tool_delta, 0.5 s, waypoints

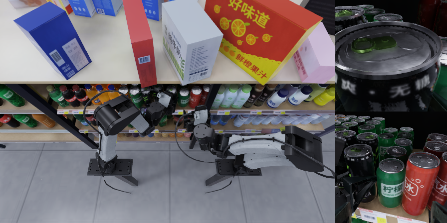R 113 711 386, -22 19 96, 97 -2 23, 75. L 16 784 513, 48 16 86, 87 0 -49, 65. Camera 869, 0 88 47, 100 0 0

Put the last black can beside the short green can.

R500500500500500500501 L500495439502496500499
